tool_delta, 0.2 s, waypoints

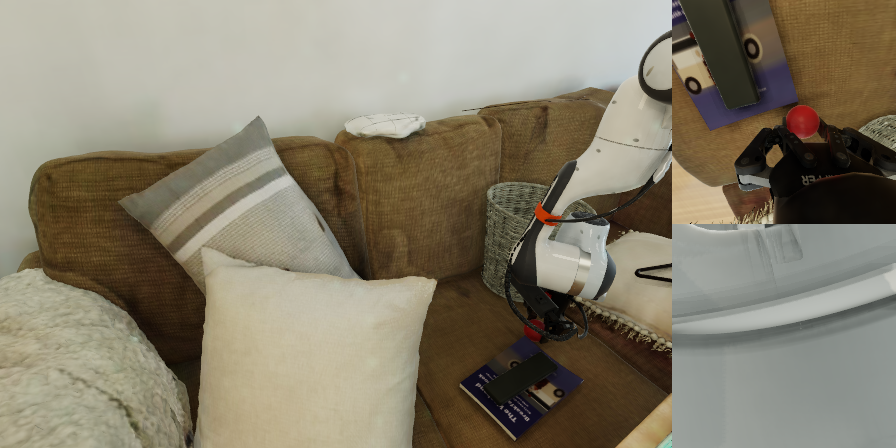R 529 789 714, -1 100 2, -24 -2 97, 54. Camera 842, 2 56 83, 100 -3 0

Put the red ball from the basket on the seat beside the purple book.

R493487500502499496466
